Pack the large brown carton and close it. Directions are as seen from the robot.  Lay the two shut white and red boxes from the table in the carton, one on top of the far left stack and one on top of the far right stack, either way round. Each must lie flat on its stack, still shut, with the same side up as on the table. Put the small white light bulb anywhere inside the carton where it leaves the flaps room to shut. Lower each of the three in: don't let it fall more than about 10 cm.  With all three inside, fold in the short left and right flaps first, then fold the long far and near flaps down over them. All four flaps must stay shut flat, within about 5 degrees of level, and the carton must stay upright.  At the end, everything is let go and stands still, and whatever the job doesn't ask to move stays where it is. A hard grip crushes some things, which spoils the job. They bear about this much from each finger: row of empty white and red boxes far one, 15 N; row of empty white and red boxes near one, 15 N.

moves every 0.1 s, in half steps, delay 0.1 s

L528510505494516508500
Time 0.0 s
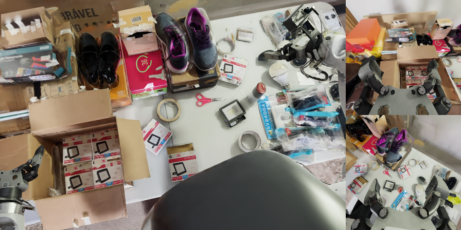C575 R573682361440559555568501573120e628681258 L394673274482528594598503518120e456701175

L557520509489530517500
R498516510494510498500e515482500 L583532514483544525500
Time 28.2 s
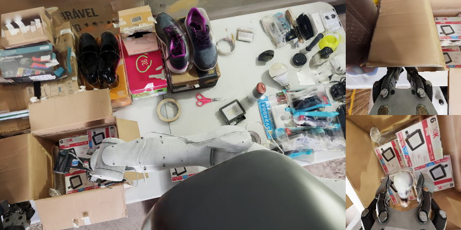C575 R426727267451587503513504599071e536677274 L372733243483550585598500520000e403634152

R515402506505496509500
R540398513509490519478 L500468500
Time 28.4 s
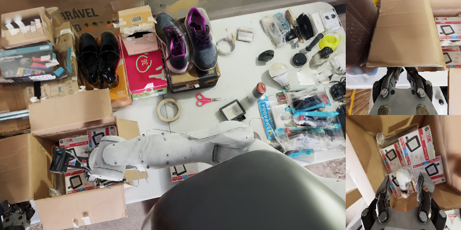C575 R427720267449586503512503599069e537676277 L372733243483550585598500520000e403634152

R563398520512486529480 L498436499
R599436529509494525477e623510563 L500416500
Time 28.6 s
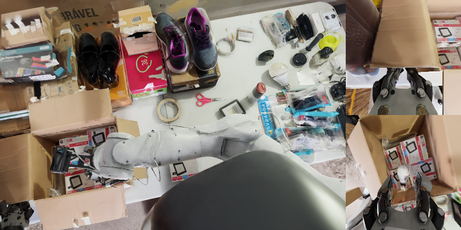C575 R434707269440580504506500600050e546676283 L372726243483550585598500520000e402627152

R618466528505500519486e640516549 L508412501500504500500
R629486529503500514481 L521410507500508500500
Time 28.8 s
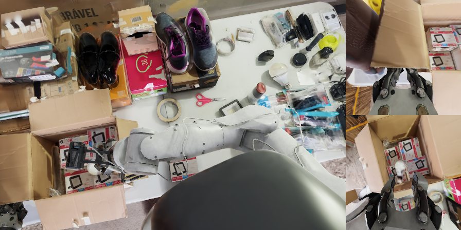C575 R445703272434575505506498600037e560677288 L372717244484550585598500519000e403618153

R628486526500502515487 L530412511500510500500e516396539
R627502528501502518482 L550424519498512499500e519404543
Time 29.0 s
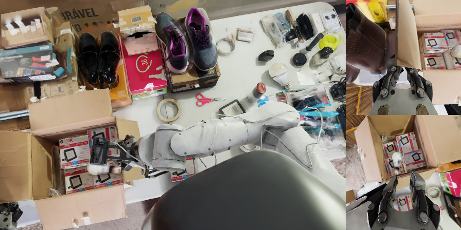C575 R455701274431572505506498600029e571679290 L374710244486550586599500517000e404611155

R627516528500502520488 L567442522492516499500
R602564521498500521488 L579464529492516499500
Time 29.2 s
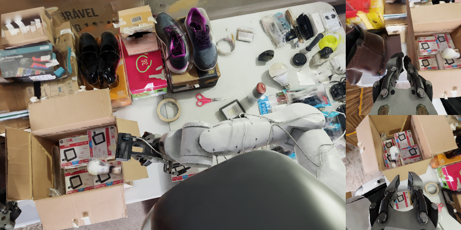C575 R470701278424565506506498600015e593680287 L381702247491552585599499510000e407600160

R573600518500498522493 L582480537493516501500
R548634510497496518495 L586506539492516499500
